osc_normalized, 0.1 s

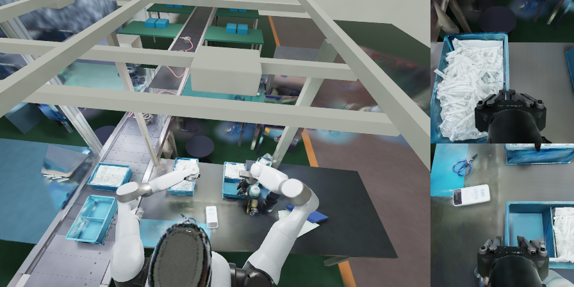R 537 -194 118, 0 31 -95, 100 2 0, 36. L 637 124 79, 41 3 -91, 3 -100 -2, 10. Camera -64 -66 1298, 65 5 -76, 10 -99 3

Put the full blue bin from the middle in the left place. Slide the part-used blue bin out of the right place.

[0.003, 0.022, -0.068, 0.000, 0.000, 0.000, 0.70, 0.012, 0.003, -0.020, 0.000, 0.000, 0.000, 0.86]
